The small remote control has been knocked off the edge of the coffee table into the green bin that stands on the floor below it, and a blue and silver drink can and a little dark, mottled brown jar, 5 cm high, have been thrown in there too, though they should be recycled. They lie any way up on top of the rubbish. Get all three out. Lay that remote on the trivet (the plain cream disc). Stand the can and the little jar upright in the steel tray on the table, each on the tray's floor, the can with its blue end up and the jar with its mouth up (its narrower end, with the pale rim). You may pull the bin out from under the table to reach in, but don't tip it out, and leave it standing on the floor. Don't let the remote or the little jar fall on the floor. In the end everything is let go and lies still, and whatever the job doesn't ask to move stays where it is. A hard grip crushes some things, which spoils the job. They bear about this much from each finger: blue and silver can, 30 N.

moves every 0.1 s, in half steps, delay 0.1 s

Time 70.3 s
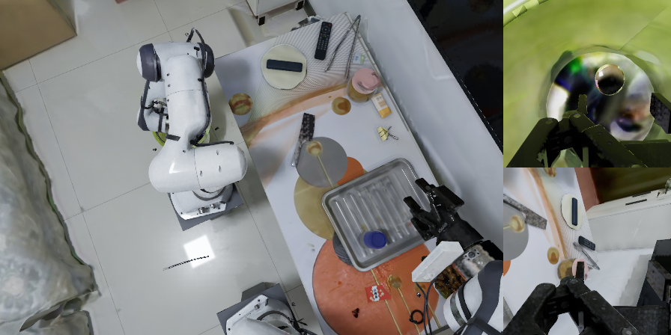C577 R592694282462545581505414551065e520633166 L404881384479598496483501599064e443717376

L499518502
L500518500
L500520500
L498518499
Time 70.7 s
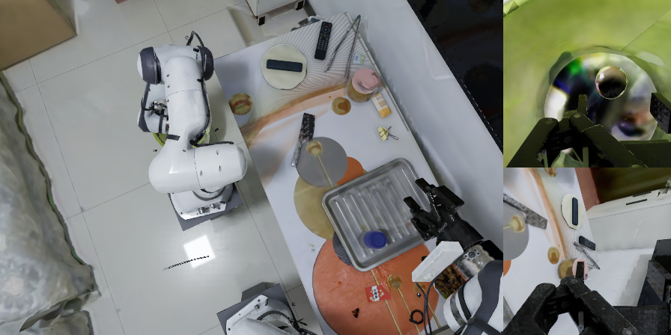C577 R592694282462545581505414551065e520633166 L403884384479598496483500599064e442720376

L500512500
L502506501
L503504499
L503504499
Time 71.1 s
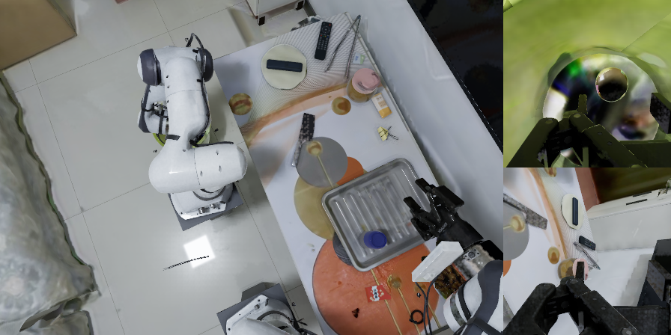C577 R592694282462546581505414551065e520633166 L403885384479598496483500599064e442722376

L503504499
L503504499
hold
hold
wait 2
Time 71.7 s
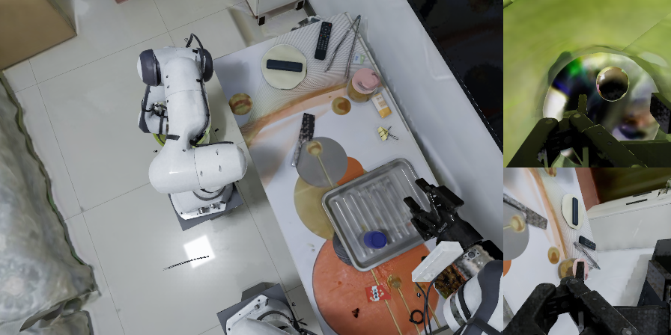C577 R592694282462546581505414551065e520633166 L403886384479598496483500598064e441723375

hold
L494522499
L489544499
L491538500
L492530502
L491522504
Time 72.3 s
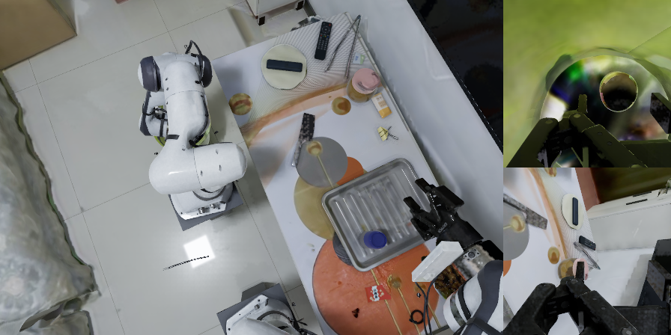C577 R592694282462546581505414551065e519633166 L401892383480598496483500598064e440729374

L492532502
L497524498
L497516501
L496510502
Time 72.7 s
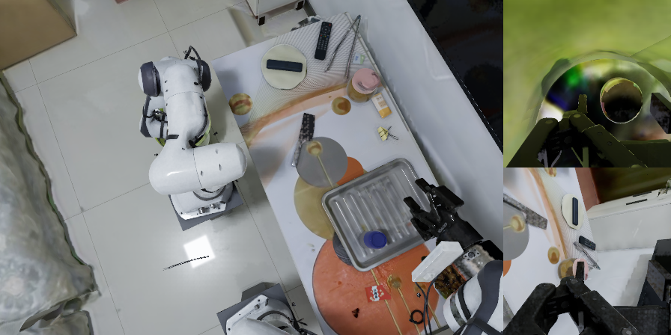C577 R592694282462546581505414551065e519633166 L400897383480598496483500598064e439733372

L497516501
L496518500
L496514500
L495514501
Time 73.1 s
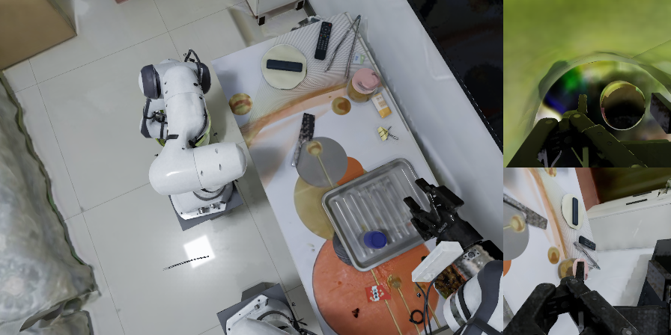C577 R592694282462546581505414551065e519633166 L399900383479598496483500598064e438736372

L497512501
L499508502
hold
hold
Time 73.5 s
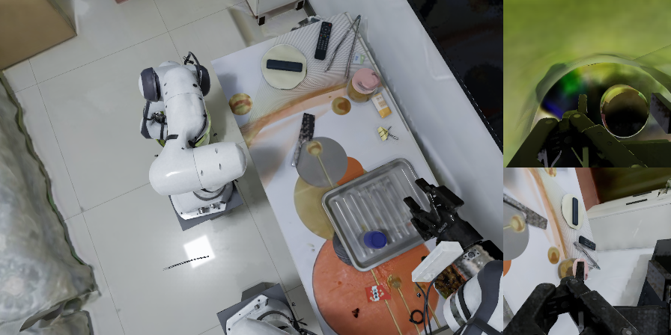C577 R592694282462546581505414551065e519633166 L399902383480598496483500598064e437738371

hold
L500498500500502500460
L500498500500502500460
L500498500500500500460
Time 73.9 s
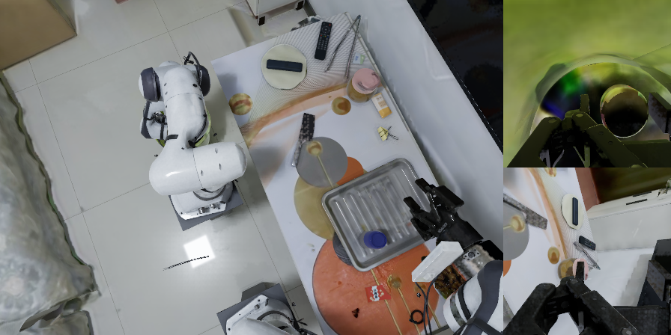C577 R592694282462546581505414551065e519633166 L399902383480598496483500599055e437738371

L500500500500500500460
L501500498500500500461
L501500498500500500461
L500500500500500500461
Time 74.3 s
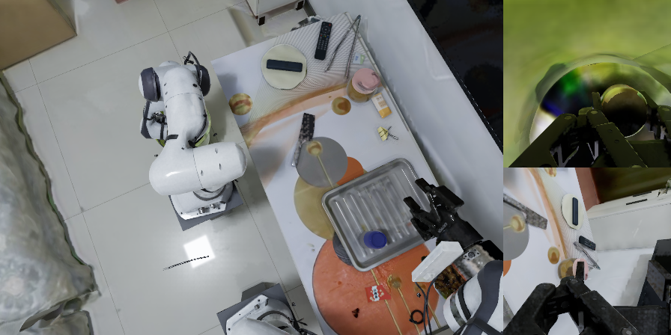C577 R592694282462546581505414551065e519633166 L399902383480598496483500599040e437737371

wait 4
L502480501
L504460500
L513428501
L522412498
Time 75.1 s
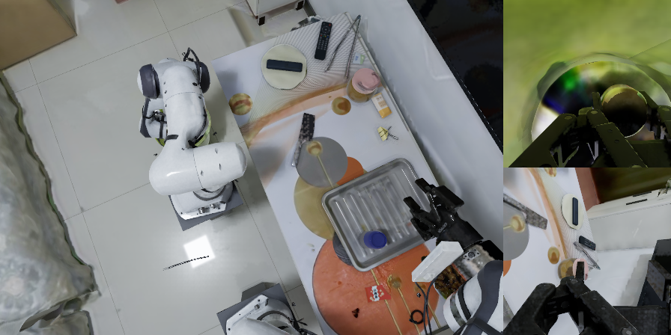C577 R592694282462546581505414551065e519633166 L399899384480598496483500599040e438735372

L528396500
L529388498
L523382499
L521384500
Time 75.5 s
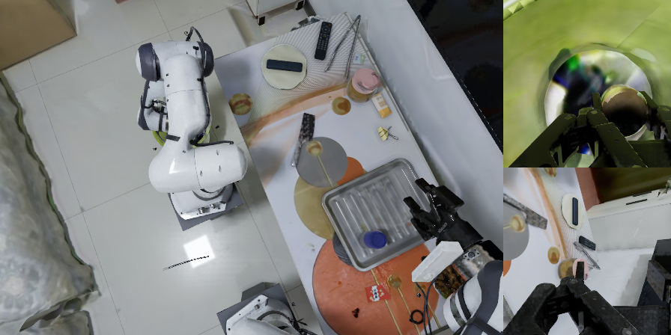C577 R592694282462546581505414551065e519633166 L405876385480598496483500599040e443712376

L515384502
L512386502
L506384506
L503384506
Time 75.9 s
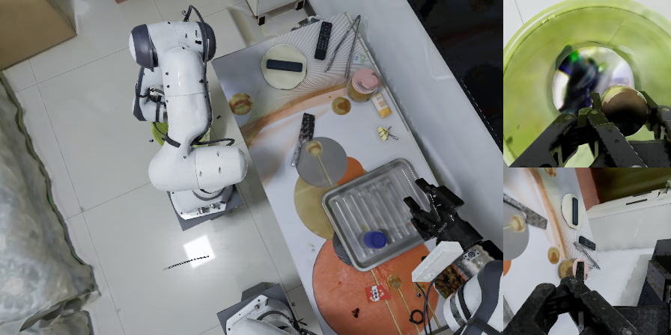C577 R592694282462546581505414551065e519633166 L408852387480598497483500599040e447688373

L498384508
L494386510
L491386511
L491386511
